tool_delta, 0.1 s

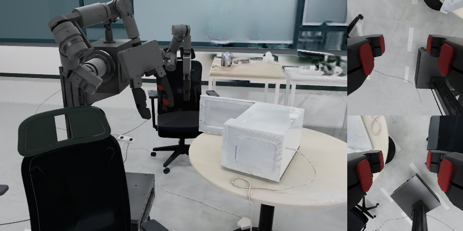R -68 463 1347, 28 96 -2, -75 21 -62, 106. L 93 649 2184, 1 100 0, -14 0 -99, 106. Base. Camera 847, 0 34 94, 100 0 0

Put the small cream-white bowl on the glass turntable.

R500500500500500500500 L500500500500500500500 B499490497
